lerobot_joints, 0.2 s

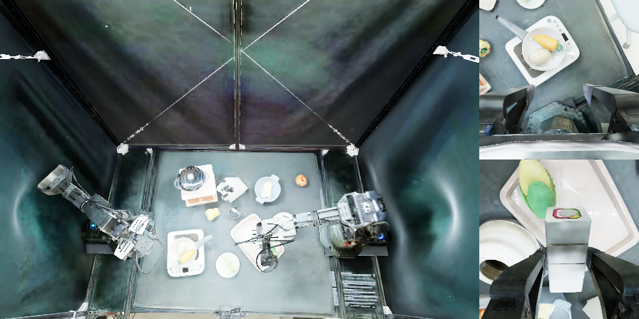R joints 6 5 18 0 68 -85, -35 -113 105, 1 -2 -100, -4 100 -2, 38. L joints -34 -50 42 3 77 -6, -85 315 225, -17 -33 -93, -89 46 0, 63. Camera -241 -15 1249, 44 0 -90, 1 -100 0
{"right_j1.pos": 6.4, "right_j2.pos": 5.1, "right_j3.pos": 17.6, "right_j4.pos": -0.3, "right_j5.pos": 67.7, "right_j6.pos": -85.3, "right_grip.pos": 60, "left_j1.pos": -33.7, "left_j2.pos": -50.3, "left_j3.pos": 41.8, "left_j4.pos": 2.7, "left_j5.pos": 76.8, "left_j6.pos": -6.3, "left_grip.pos": 100}

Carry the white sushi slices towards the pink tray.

{"right_j1.pos": 3.2, "right_j2.pos": 10.8, "right_j3.pos": 12.7, "right_j4.pos": 0.0, "right_j5.pos": 65.8, "right_j6.pos": -93.0, "right_grip.pos": 52, "left_j1.pos": -33.7, "left_j2.pos": -50.3, "left_j3.pos": 41.8, "left_j4.pos": 2.7, "left_j5.pos": 76.8, "left_j6.pos": -6.3, "left_grip.pos": 100}
